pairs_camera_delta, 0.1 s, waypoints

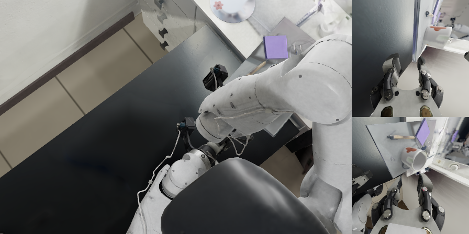R 223 -62 1079, 48 -26 84, 55 -65 -52, 41. L 164 46 1202, 63 -50 59, 31 -54 -78, 43. Camera 1206, 0 -23 -97

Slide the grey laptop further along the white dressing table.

R: position x=-10 y=+11 z=+3 rotation rx=-1.0 ry=-1.0 rz=+0.9 grip=-2 | L: position x=-19 y=+16 z=-5 rotation rx=+2.2 ry=+1.4 rz=-0.9 grip=+1
